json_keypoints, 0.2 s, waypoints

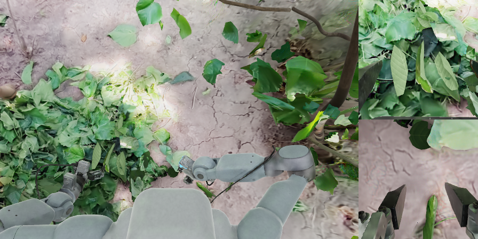R 282 -61 141, 6 18 -98, 85 -52 -4, 49. L 320 372 263, 72 -19 -66, -26 -97 0, 101. Camera 40 -5 1561, 36 0 -93, 2 -100 1
{"right": {"points": [274.9, -82.4, 258.8, 252.6, -43.3, 142.3, 311.9, -79.3, 139.5]}, "left": {"points": [233.3, 395.6, 342.8, 304.7, 314.1, 263.4, 335.8, 430.6, 263.5]}}

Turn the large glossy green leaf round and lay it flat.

{"right": {"points": [246.1, -122.4, 250.9, 222.5, -93.4, 132.2, 275.8, -132.3, 130.4]}, "left": {"points": [233.4, 395.5, 342.9, 304.7, 313.8, 263.4, 336.0, 430.9, 263.5]}}
